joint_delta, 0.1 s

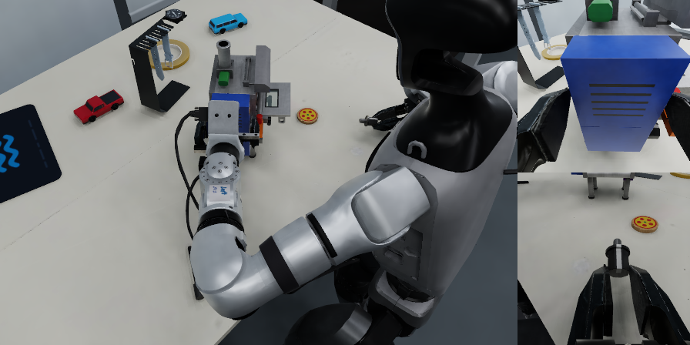R joints 32 -40 -13 -1 33 -21 55, 164 -221 43, 69 64 -34, 68 -74 0, 18. L joints -47 69 -56 -14 -66 -4 -3, 334 47 141, 62 -76 -20, -77 -63 -1, 77. Camera -78 437 711, 40 -46 -79, -75 -66 0

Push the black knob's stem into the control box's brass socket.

R499527519420517508473482 L508515502491495492493501
